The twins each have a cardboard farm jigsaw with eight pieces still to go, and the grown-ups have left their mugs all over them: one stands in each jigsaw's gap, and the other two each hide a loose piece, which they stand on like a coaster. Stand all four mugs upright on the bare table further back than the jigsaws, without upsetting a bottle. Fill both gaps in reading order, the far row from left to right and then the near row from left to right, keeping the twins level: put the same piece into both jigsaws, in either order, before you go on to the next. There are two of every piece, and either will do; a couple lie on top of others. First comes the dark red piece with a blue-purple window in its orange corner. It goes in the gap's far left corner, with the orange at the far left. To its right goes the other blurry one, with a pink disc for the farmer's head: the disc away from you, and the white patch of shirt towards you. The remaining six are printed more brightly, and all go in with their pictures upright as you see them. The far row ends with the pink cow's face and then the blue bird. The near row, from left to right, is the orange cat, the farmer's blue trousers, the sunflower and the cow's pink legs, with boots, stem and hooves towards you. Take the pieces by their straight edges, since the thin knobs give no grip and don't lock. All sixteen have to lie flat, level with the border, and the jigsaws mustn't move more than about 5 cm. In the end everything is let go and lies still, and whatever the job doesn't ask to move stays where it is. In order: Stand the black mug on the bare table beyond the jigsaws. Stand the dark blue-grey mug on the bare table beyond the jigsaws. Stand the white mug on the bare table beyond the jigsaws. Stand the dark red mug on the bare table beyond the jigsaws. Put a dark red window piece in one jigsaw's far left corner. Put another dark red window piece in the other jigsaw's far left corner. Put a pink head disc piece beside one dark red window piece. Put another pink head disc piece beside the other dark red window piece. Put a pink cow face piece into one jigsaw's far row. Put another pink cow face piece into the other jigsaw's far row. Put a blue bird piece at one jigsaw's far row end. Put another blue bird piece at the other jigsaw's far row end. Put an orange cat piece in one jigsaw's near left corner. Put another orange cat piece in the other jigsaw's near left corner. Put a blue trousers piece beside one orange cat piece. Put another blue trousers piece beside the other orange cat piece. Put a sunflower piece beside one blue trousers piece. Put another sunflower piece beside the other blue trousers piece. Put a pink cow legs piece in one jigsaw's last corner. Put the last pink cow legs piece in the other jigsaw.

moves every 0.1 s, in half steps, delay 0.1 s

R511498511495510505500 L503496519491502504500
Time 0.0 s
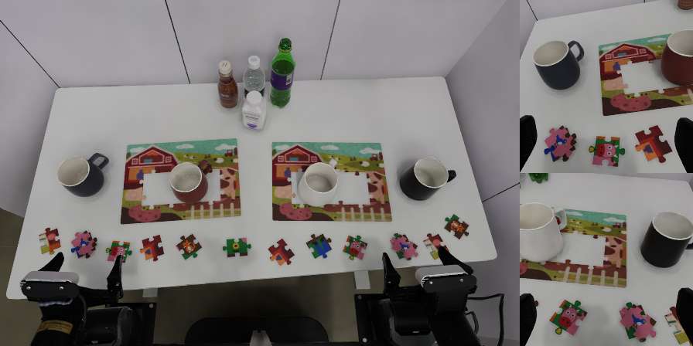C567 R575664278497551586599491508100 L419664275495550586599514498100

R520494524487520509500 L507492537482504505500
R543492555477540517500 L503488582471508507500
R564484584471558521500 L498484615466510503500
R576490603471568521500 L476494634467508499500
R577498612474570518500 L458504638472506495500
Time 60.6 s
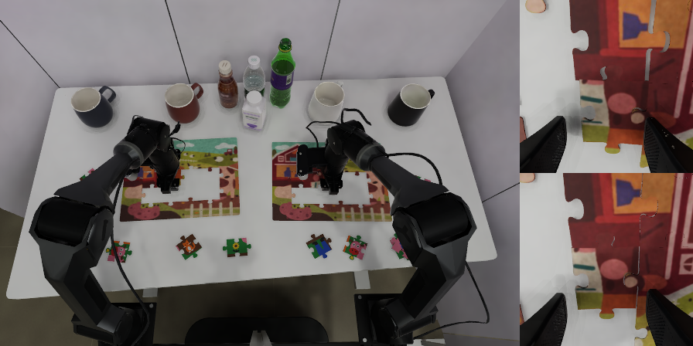C567 R545710334499600499502501600055 L444711332499600495494505600055

R500488500 L502480507
R500488500 L502480509
R499490502 L502482507
R499494502 L501486504
L501492502
hold
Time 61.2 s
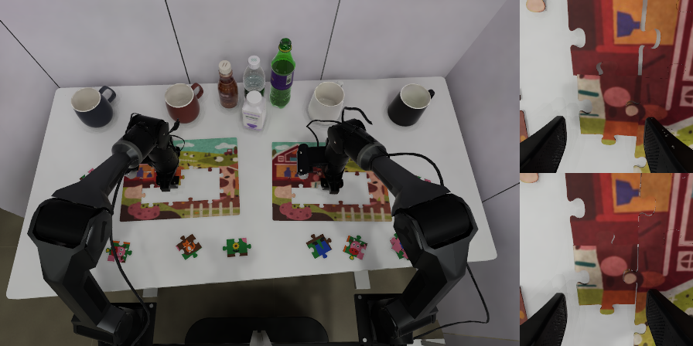C567 R545708334499600499502501600055 L445708333499600496494504600055

hold
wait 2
R500492500 L500488500
R500482500 L500476500502500499500
R507464483500504500500 L485462473506526500500
R514452464499508502500 L469456446509550498500
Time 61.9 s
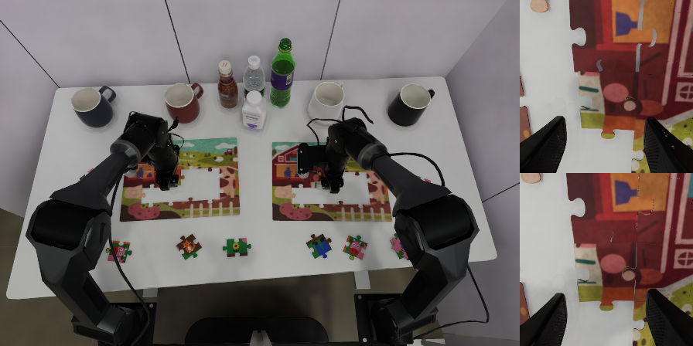C567 R545706334499600499502501600055 L444706333500600497494503600055

R530470427501516504500 L448474409508586500500
R543496394500524508500 L436498391507606504500
R552516377499530510500 L433514382507618504500
R551520381503532513500 L431518382507622504500
R548518383505534514505 L430516384507624506505
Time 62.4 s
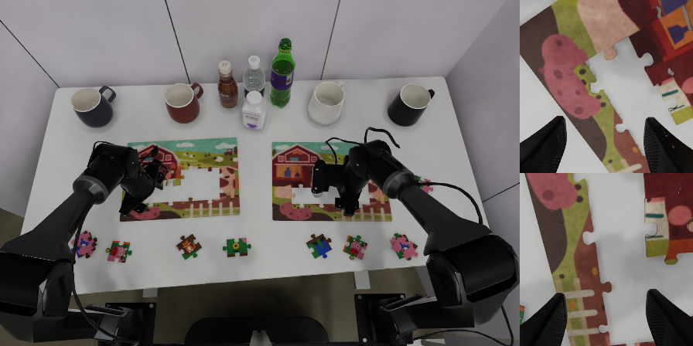C567 R552701316496600500513501599055 L432701312500600501552499586055

R548518383505534514505 L431516382509624506505
R546520384504534516500 L433516382509624506500
R545520386502534515500 L433518382509626506500
R530530419501524511500 L449528407507602506500
R517538451502514507500 L466538433505578504500
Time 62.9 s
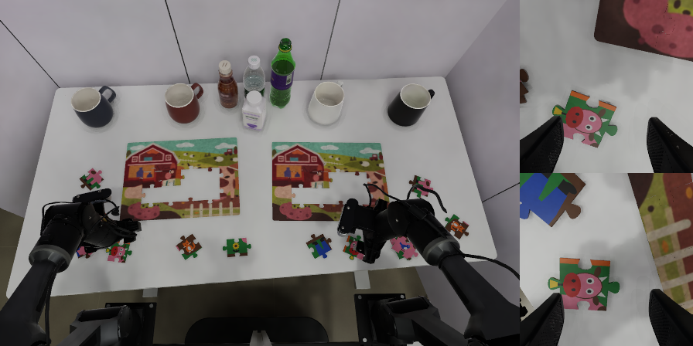C567 R563703292488599504535500594060 L415703287499600506598500518059

R508534479503508505500 L484536467506544502500
R504526493503504505500 L495528486504524499500
R501514498 L501518498504510499500
R499510498 L503512503
R499508498 L503508503
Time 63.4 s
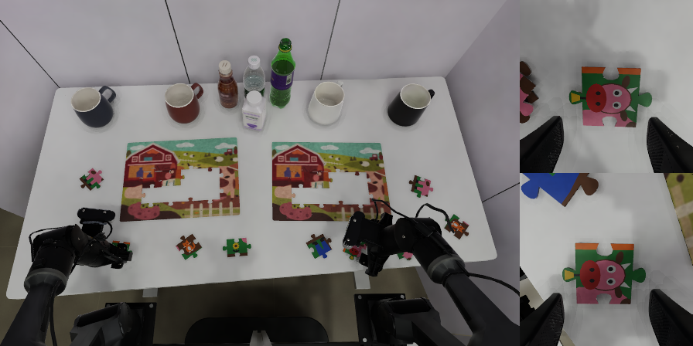C567 R564708288486599506539500592060 L411707281500600507600501491059

R499508496 L506506502
R499508496 L506508502
R499508496 L506508502
R501506498 L504506501
R500504500 L502504501
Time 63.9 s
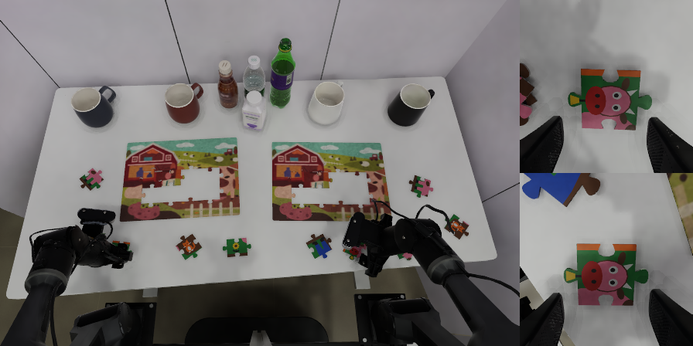C567 R564708287485599506539500592060 L412708281500600509600501491059

hold
hold
hold
hold
R501506498497504497500 L502506501
R499512498497506495500 L504512501498504499500
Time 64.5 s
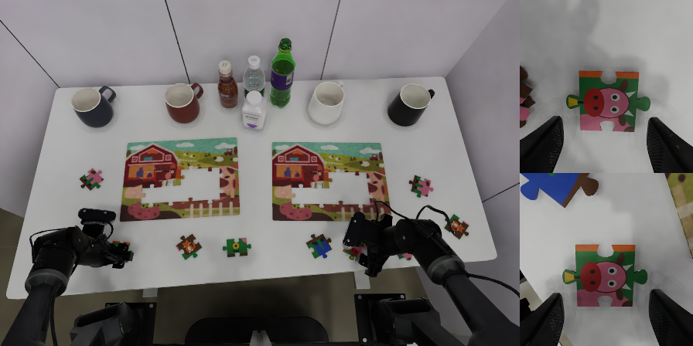C567 R564708288485599507539499592060 L412708281500600509600500491059

R500516500497506495500 L504516501
R502520501499504496500 L504520501
R502518501 L504516501
R502514501 L501512502
R502508501 L501506502
